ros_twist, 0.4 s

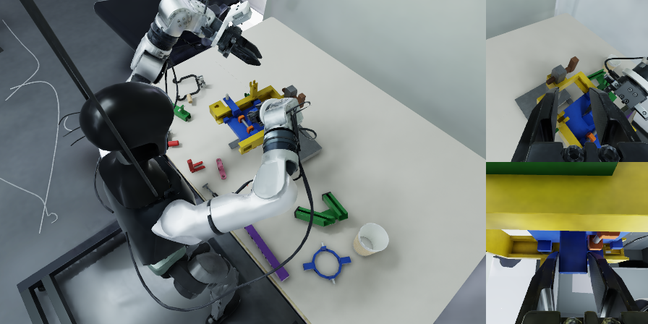R 321 11 234, 10 69 -71, -99 13 -2, 26. L 370 65 345, 49 -72 -49, -73 -65 22, 30. Camera -35 -357 824, 34 40 -85, 76 -65 0

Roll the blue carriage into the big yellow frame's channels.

right_twist: {linear: {x: 0.002, y: -0.002, z: -0.002}, angular: {x: 0.03, y: -0.01, z: -0.01}}
right_gripper: {position: 0.000}
left_twist: {linear: {x: 0.000, y: 0.000, z: 0.000}, angular: {x: 0.00, y: 0.00, z: 0.00}}
left_gripper: {position: 0.031}
